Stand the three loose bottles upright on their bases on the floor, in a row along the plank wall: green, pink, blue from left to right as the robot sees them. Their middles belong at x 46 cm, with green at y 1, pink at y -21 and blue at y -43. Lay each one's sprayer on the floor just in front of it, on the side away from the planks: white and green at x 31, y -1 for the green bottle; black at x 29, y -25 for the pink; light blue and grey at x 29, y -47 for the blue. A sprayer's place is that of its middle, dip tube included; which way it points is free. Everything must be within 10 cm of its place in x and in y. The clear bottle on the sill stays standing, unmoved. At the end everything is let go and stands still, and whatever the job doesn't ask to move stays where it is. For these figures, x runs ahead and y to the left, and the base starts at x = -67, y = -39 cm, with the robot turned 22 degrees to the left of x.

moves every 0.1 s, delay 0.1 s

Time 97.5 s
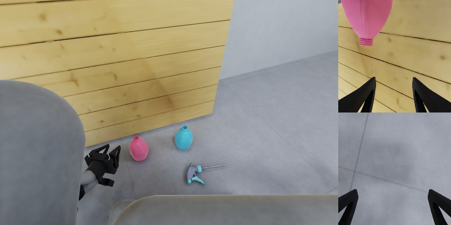C546 R685671299522596517562500422089e607577270 L444642340523522595403512520047e416559266

Re500494507 L474507483490488499500
Re500494507 L479507483491491499500
Re500494507 L477508482491491500500
Re500494507 L475508479490489499500
Re500494507 L480507483491491500500
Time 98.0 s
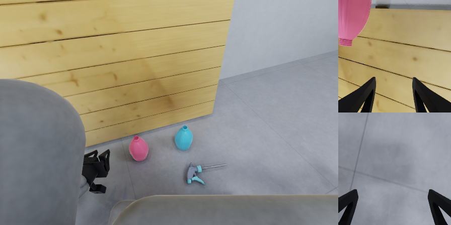C546 R685671299522596517562500422089e607577270 L435644333508534594401516502047e413553263

Re500494507 L478508480491491500500
Re500494507 L476508479490489498500
Re500494507 L481508480491491498500
Re500494507 L479508478490492499500
Re500494507 L479509475489490498500
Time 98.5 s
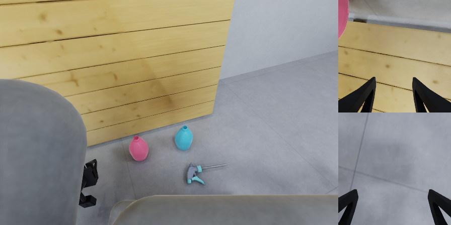C546 R685671299522596517562500422089e607577270 L424647324493548587403517483047e411547259

Re500494507 L482507478491492498500
Re500494507 L481507477491492498500
Re500494507 L481509474489490497500
Re500494507 L483507478491492498500
Re500494507 L482507477491492498500
